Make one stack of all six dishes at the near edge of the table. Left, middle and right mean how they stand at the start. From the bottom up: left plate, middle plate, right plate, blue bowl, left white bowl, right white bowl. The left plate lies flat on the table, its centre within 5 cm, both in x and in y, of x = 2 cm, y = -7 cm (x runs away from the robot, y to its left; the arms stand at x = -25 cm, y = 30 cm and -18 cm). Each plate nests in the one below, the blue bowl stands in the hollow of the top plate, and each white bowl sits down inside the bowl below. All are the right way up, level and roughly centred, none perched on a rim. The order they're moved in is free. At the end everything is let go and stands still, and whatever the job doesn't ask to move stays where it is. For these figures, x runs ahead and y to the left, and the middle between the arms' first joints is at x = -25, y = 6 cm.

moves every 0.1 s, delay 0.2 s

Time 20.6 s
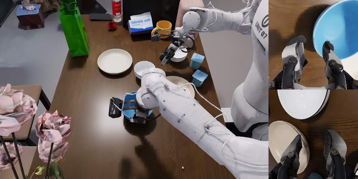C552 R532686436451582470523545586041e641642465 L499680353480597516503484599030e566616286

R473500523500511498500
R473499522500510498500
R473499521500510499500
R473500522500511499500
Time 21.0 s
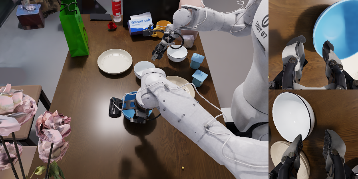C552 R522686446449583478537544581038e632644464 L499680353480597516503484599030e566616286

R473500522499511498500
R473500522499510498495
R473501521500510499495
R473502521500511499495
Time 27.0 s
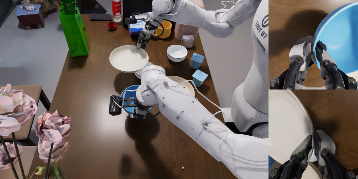C552 R503676453453586479545543578003e608643463 L499680355480597516503484599004e565616287

R525501476500484500498e516492518
R525500475499484500498e514488523
R526502478500483500498
R526502477500483500498
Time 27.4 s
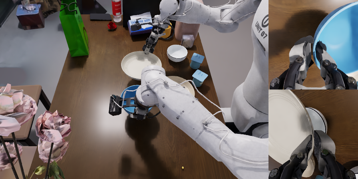C552 R513676443459586468525544586003e615641469 L499680355480597516503484599004e565616287

R525501476500484500498
R525501475499484500498e506485520
R525501475499483500498e504481524
R526502479501483500498
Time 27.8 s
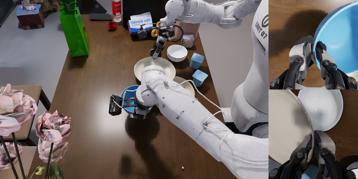C552 R524676433468585459503545589003e619638474 L499680355480597516503484599004e565616287

R525504476500484500498
R525506475499484499498e499488513 Le498496498
R520516481499487499498e498487513 Le498495498
R514524488501490500498
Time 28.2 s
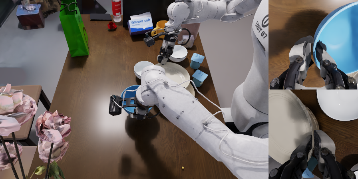C552 R534677423478585452482545587003e620634480 L499680355480597516503484599004e565616287

R508530493500495500498
R502532497
R501527500e500500500
R502520499e498498502
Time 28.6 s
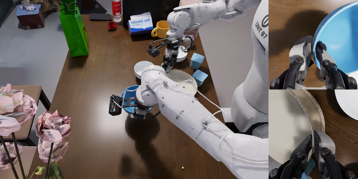C552 R538685418484585450471545585003e620632482 L499680355480597516503484599004e565615287

R500509501500500499540
R499503501500500500540
R499500500500500500529
R500501500500500500510
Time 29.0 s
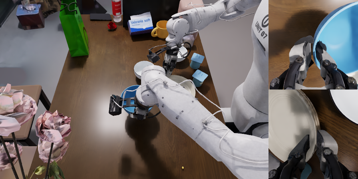C552 R539693418484585449472545585022e620632482 L499680355480597516503484599004e565615287

hold
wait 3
L507493506500504500497
L514486512500508500497
R498489505 L520485518500511500497
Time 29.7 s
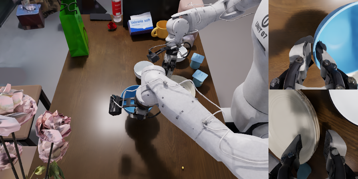C552 R539693418484585450472545585041e620632482 L500679356480597516504484599004e564614287

R496478510 L523487521500513501497
R496471518501498501500 L526491523500515501497
R498470522502495502500 L527493523500516500497
R498482514502496501500e495480516 L516497513500509500497
